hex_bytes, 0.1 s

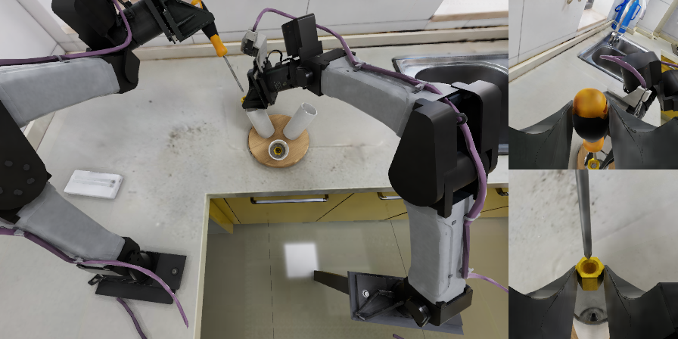R -42 433 402, -89 42 16, 26 18 95, 24. L -113 243 458, 87 -15 46, 38 -38 -84, 32. Camera 555, -4 91 41, 100 5 0

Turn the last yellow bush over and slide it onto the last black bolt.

7EB7FD8058047F9809FFF803805804800800800FFF
